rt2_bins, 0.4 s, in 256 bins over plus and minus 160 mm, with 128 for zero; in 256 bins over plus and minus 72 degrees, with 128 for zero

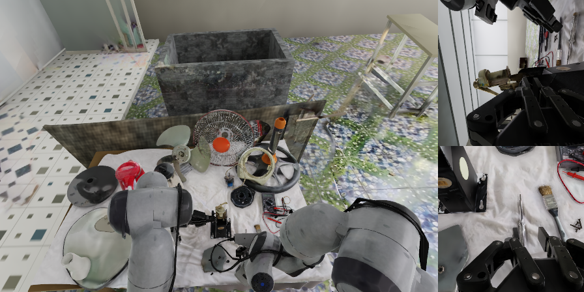R 295 -58 60, 60 -3 -80, -5 -100 0, 35. L 400 104 148, -7 -100 0, -1 0 -100, 11. Camera -58 73 1108, 69 -2 -72, -6 -100 -3

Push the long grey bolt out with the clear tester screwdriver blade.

0 128 129 128 128 128 128 152 128 128 128 128 128 128 254
